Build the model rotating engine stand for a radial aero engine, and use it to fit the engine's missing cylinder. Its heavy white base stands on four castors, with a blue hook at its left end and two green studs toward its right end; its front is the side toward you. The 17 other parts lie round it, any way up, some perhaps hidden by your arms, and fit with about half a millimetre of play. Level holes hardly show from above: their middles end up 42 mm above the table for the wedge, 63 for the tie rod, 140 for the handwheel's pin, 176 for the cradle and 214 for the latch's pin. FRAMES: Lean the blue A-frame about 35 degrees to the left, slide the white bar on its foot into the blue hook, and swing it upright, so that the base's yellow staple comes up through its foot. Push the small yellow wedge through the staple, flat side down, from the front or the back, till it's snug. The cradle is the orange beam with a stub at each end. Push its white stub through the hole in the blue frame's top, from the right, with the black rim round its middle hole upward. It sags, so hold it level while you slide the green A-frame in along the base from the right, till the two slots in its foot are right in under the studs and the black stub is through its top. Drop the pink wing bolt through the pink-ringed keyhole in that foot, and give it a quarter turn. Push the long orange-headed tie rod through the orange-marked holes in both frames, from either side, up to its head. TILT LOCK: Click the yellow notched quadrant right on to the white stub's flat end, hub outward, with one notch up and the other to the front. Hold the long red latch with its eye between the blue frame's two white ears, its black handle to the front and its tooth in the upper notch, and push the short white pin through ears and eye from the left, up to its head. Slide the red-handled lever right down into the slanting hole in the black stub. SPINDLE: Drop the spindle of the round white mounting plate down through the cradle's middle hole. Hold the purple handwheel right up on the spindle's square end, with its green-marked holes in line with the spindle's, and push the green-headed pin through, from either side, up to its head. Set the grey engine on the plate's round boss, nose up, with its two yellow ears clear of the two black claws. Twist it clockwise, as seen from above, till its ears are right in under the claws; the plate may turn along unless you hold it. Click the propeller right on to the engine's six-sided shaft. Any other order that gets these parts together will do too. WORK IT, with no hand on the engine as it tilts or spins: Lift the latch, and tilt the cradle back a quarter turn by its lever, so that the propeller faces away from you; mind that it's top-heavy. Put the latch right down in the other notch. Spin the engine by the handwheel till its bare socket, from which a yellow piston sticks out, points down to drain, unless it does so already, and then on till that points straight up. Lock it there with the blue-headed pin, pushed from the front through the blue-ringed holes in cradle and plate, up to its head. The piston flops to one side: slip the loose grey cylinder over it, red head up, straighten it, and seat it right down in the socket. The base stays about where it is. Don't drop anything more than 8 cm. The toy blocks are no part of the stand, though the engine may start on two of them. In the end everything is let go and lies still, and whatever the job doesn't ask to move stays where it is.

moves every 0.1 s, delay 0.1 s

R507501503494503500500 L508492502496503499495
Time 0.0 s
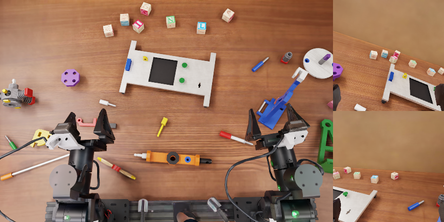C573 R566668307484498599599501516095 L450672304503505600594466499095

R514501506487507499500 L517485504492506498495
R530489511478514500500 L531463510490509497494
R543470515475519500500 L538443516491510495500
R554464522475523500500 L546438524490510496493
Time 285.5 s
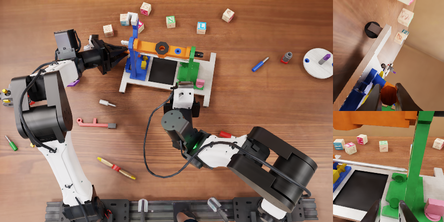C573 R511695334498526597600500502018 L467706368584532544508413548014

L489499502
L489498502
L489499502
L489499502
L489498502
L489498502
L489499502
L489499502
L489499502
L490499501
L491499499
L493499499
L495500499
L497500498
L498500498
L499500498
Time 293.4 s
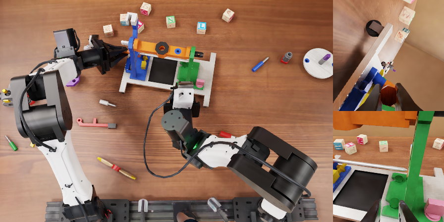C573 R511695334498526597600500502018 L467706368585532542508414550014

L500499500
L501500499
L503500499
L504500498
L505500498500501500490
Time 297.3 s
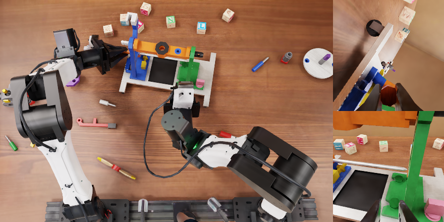C573 R511695334498526597600500502018 L467706367585532542508414550014

L494496504
L493496503502499500490
L493496502
L493497501
L493498499
L493499498
L493500498
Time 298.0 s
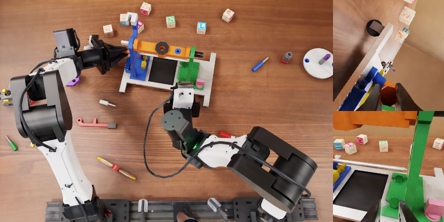C573 R511695334498526597600500502018 L467706367585532542508414550014

L493501498
L493502498
L493504499
L494504500
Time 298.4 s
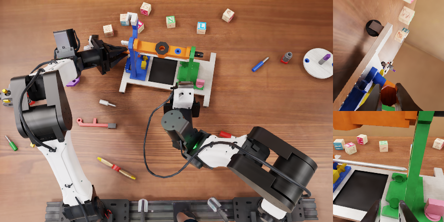C573 R511695334498526597600500502018 L467706367585532542508413549014

L495505501
L495506502
L496507504
L497506503
L498505502
L499504501
L500502501500500500490
L501500500
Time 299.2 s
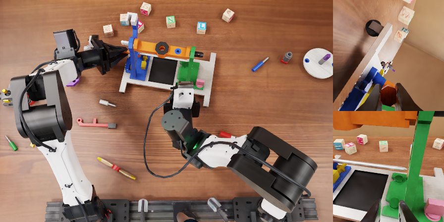C573 R511695334498526597600500502018 L467706367585531543507413549014

L502499499
L503499499
L505500499
L505500499
L504500499
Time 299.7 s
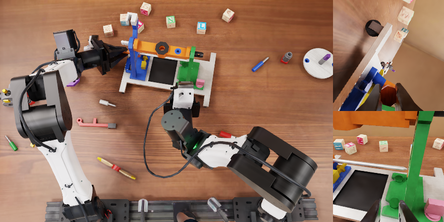C573 R511695334498526597600500502018 L467706367585531543507413549014

L504500499
L504500499
L504500499
L504500499
L504500499
L504500499
L504500499
L504500499
L504500499
L504500499
L504500499
L499500500
L495501501499500501490
L494501502
L492502502501499502490
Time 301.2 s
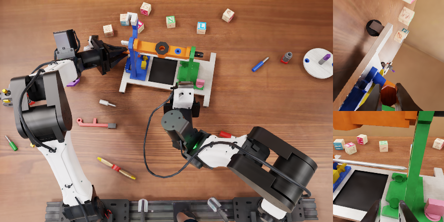C573 R511695334498526597600500502018 L467706367584532543507414550014

L492503502
L492505502
L494505503
L495506504
L495507505
L496508505
L496507506
L496506507
L496505508
L496504509
L496502508
L496501508
L495499508
L495498508
L494497506
L493496505502500501490
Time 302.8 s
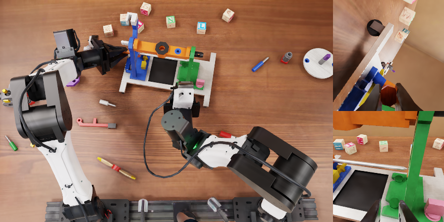C573 R511695334498526597600500502018 L467706367584533543507414551014

L493496503
L493496502
L493497501503500501490
L493497500503500501490
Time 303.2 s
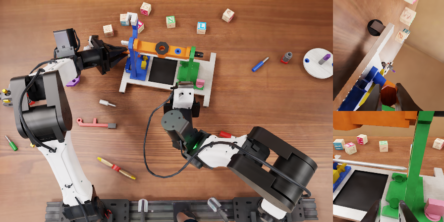C573 R511695334498526597600500502018 L467706367584533542508415551014

L493499499503500501490
L492500498503500501490
L493501498503500501490
L493502499503500501490
L493504499
L494506499
L494506501
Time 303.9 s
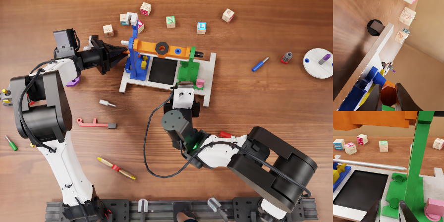C573 R511695334498526597600500502018 L467706367584533543508414551014

L495507502
L495508503
L495508504
L497507504
L498506503
L499505501
L500503500501501500490
L501501500
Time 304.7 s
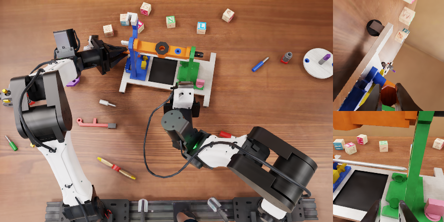C573 R511695334498526597600500502018 L467706367584533543508414550014

L502499499
L503499500
L504499500
L504500499
L504500499
L504500499
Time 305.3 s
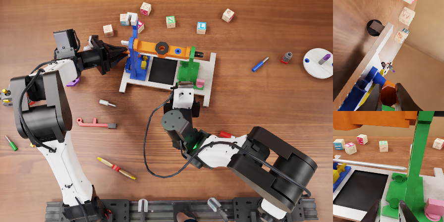C573 R511695334498526597600500502018 L467706367584532543507414550014

L504500499
L504500499
L503500499
L502500500
hold
hold
L502500500
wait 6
R499501503501499492500
R499502506502498483500
R498505511503496467500
R497506515504495455500
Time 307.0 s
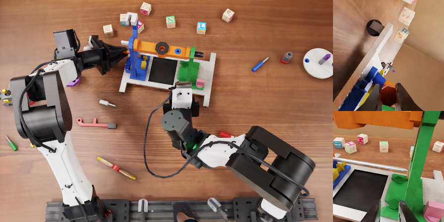C573 R510696335498524597599489505018 L467706367584532543508414550014

R498507517504494447500
R500507518504495442500
R502508517503496441500
R503509516502497441500
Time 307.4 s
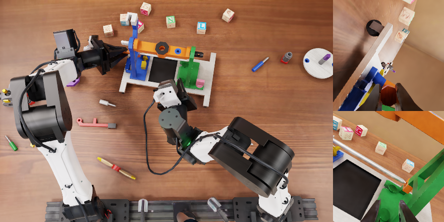C573 R508699340502517599577437509018 L467706367584532543508414550014

R504509514501498444500
R504510514500499446500
R505509512499500450500
R505509511499500454500
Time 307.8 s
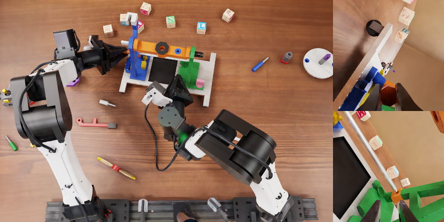C573 R508701343506513599537408509018 L467706367584532543508414550014

R505507509499501464500
R504506507499501472500
R503504505499501482500
R503502504500501490500
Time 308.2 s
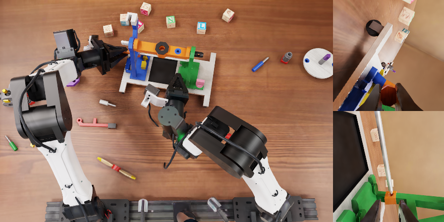C573 R509703345508511599513401510018 L467706367584532543508414550014

R503501504500502495500
R503502504500502497500
R502502504
R502502504
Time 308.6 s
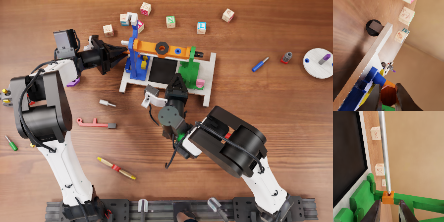C573 R509703345509510599510401510018 L467706367584532543508414550014

R502502503
R502502501
hold
hold
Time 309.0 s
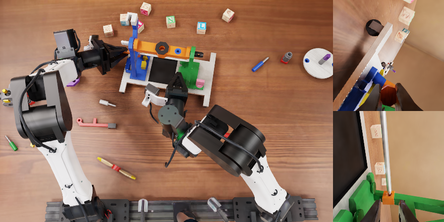C573 R510703346510510599509401510018 L467706367584532543508414550014

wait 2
L500499499
L501499499500501499490
L501499499
L502499499
L502498500500502499490
L503498499
L503498500
L503498500502503499490
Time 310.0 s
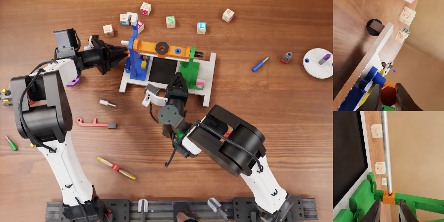C573 R510703346510510599509401510018 L467706367584533542508414551014

L504498500502503500490
L504498500502503500490
L503499500
L503499500
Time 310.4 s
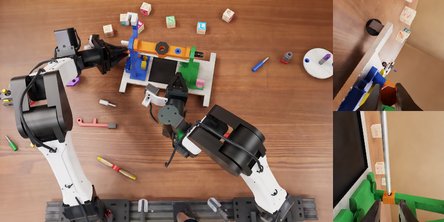C573 R510703346510510599509401510018 L468706367584534542510414550014

L503499500
L502499500
hold
hold
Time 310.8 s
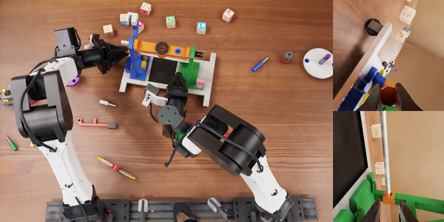C573 R510703346510510599509401510018 L468706368585533541510414549014

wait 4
L502500499
L503501499500499499490
L504501499
L504501498
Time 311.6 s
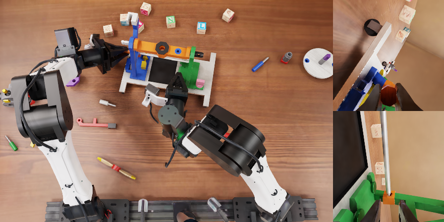C573 R510703346510510599509401510018 L468706368585533542510413548014

L505501497
L506501497
L507501497
L507501497
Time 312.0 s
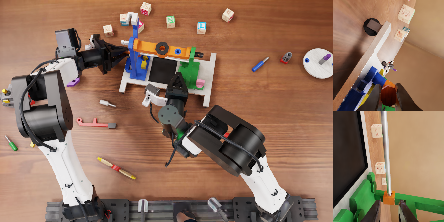C573 R510703346510510599509401510018 L468706368585532542509413548014

L508501497
L509501497
L510501497497499500490
L511501497497499500490
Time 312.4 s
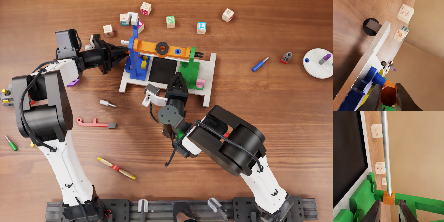C573 R510703346510510599509401510018 L468706368585531542509412547014

L510501497497499501490
L510501497496499501490
L510501497496499501490
L510501497496499501490
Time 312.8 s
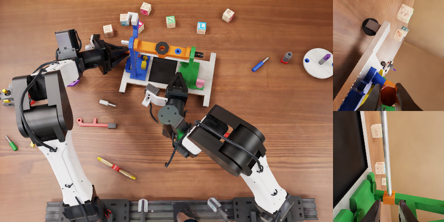C573 R510703346510510599509401510018 L468706367585531542508412547014

L510501497496499501490
L510501497496499501490
L510501497496499501490
L510501497496499501490
L510501497496499501490
L510500497496499501490
L510500497497499501490
L510501497497499501490
L510501497496499501490
L510501497496499501490
L510500497496499501490
L502500499498499500490
L494499500499498500490
L489499502
L485500503500498500490
L486499504501498500516
L486499503502497500516
L486498503501497500512
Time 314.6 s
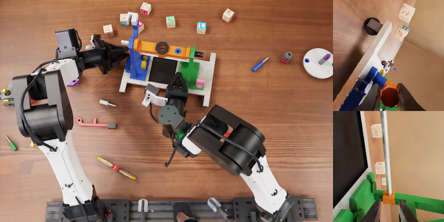C573 R510703346510510599509401510018 L468707367586531541509413548028

L486494504501497501500
L486494504501496501500
L486494505502496501500
L488495503501497500500
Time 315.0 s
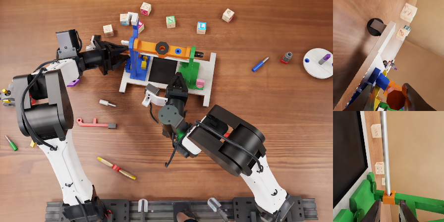C573 R510703346510510599509401510018 L468707367586531541509413548029

L489495503501497500500
L486494500
L486493497
L487492496
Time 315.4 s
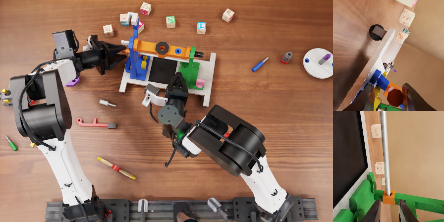C573 R510703346510510599509401510018 L465708367584532543508413549029

L488489497
L489489499
L487489501504500500500
L487490502503500500500
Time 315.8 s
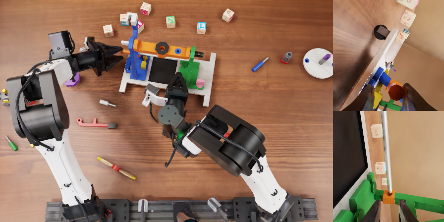C573 R510703346510510599509401510018 L462708366585532542507414550029

L487489504504500501500
L490489505505500501500
L491489506505501501500
L492489507505501500500
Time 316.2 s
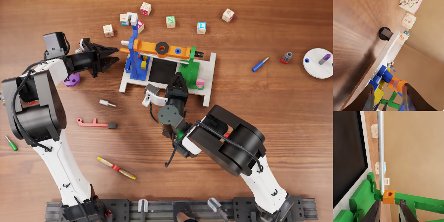C573 R510703346510510599509401510018 L459708366584533543507414551029

L493489507505501500500
L495492506504501500500
L498493504504502499500
L499493504504502499500
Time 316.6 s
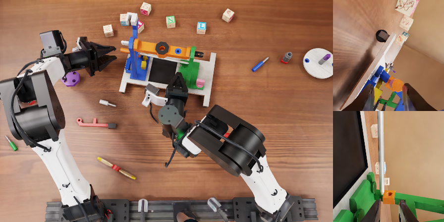C573 R510703346510510599509401510018 L457707366584533544508414550029

L500493504503502499500
L500492504503501499500
L500493503503501499500
L500495501
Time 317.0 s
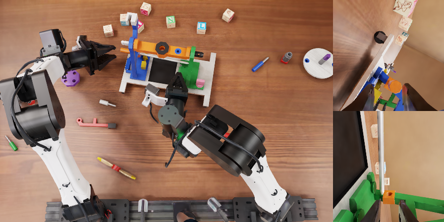C573 R510703346510510599509401510018 L457706367584532544508413548029

L500496501
L500497501
hold
hold
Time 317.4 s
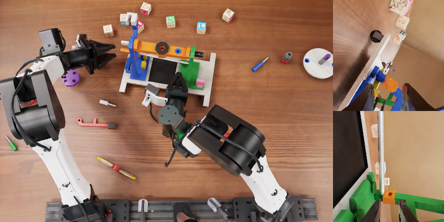C573 R510703346510510599509401510018 L457705367584531544508412548029

hold
R494495493498498500500
R488490486496497500500
R483483505488496504500
R478471525482495510500
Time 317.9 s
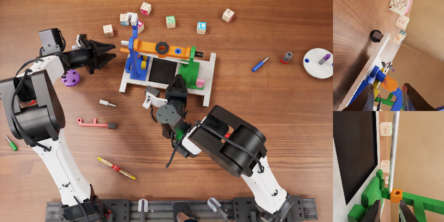C573 R508707345511525596496403526018 L457705367585531544508412548029

R479475535483496519500
R484485536486498524500
R489499524490499519500
R489504515493499515500
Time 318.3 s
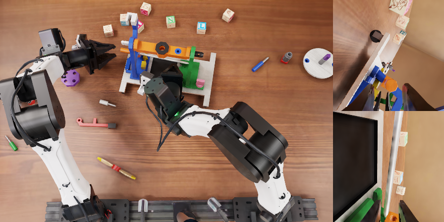C573 R506704355507542591506409541018 L457705367584531544508412547029

R490503507496499510500
R493505502497499507500
R497504500498500504500
R498503500499500503500
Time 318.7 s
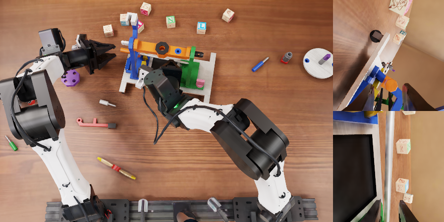C573 R503705356503544590512411544018 L457705367584531544508412547029

R499502501
R499502501
hold
hold
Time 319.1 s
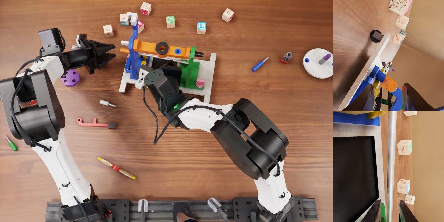C573 R503705356503545589513411544018 L457705367584531544508412547029

hold
hold
hold
R500502504
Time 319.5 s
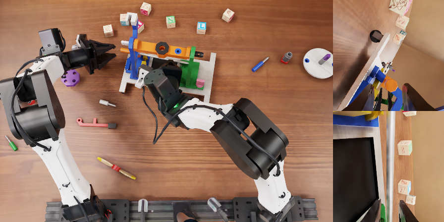C573 R503705357502545589514411544018 L457705367584531544508412547029

R500503508
R500504509
R500504509
R499503508
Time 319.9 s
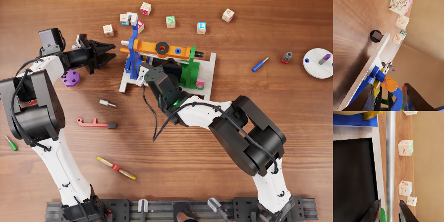C573 R503707359503545589515412545018 L457705367584531544508412547029

R499502508
R499502507
R499501507
R499501505
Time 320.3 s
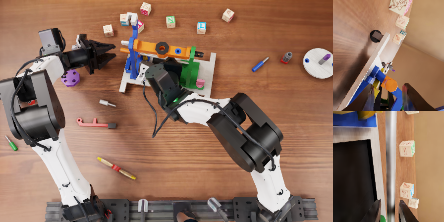C573 R503708362503546589516412545018 L457705367584531544508412547029

R499499503
R499498502
R498497501
R498497501
R498497501
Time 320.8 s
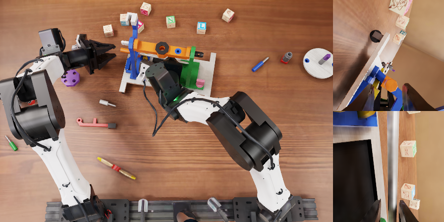C573 R503709362503546589515412545018 L457705367584531544508412547029

R499498501
hold
hold
hold
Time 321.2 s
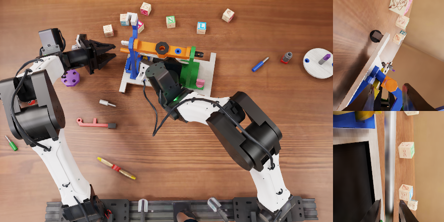C573 R503708362503545589514412545018 L457705367584531544508412547029

hold
R500500500501500500482
R500500500501500500482
R501501499501500500494
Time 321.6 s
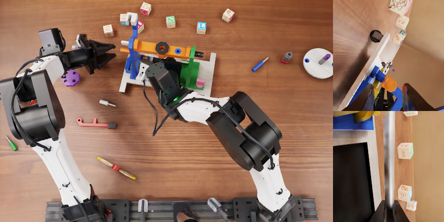C573 R503708363502544590514411544007 L457705367584531544508412547029

R501501499500501500494
R502501498500501500494
R502500498
R502501498
R502501498
R502501498
R502501498
R502501499
R502501499
R502500499
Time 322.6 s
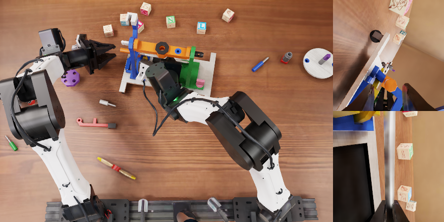C573 R503708363502544590514411544007 L457705367584531544508412547029

R502500499
R502500499
R500499499500500498494
R498498499500499496494
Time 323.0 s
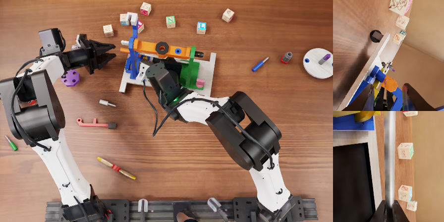C573 R503708363503544590514411544007 L457705367584531544508412547029

R498497500500499495494
R498495501500499495494
R497495501500498494494
R496494502500498494494
R496494502499498494494
R496494502500498495494
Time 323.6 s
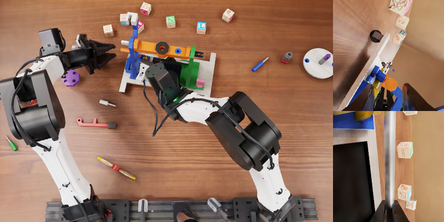C573 R503708363504544590513411544007 L457705367584531544508412547029

R496494502500498495494
R496495502500498496494
R496495502500498496494
R496496502500498497494
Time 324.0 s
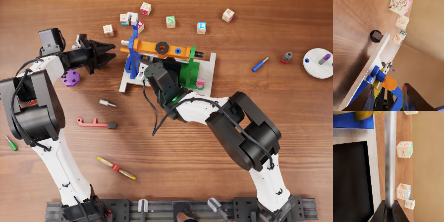C573 R503707363504544589511411544007 L457705367584531544508412547029

R497496501500498498494
R497497501
R498498500
R498499500
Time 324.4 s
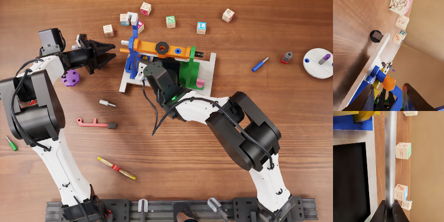C573 R503707363505544590508410544007 L457705367584531544508412547029

R498499500
R498499500
R498499500
R498499500
hold
R498499500
R498499500
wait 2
R501500500
R503500501500500500494
R505500501500501499494
R507500501
R507500501
R508500500
R509500500
R510500499
R511500499
R511500498
R512500498
R513501497
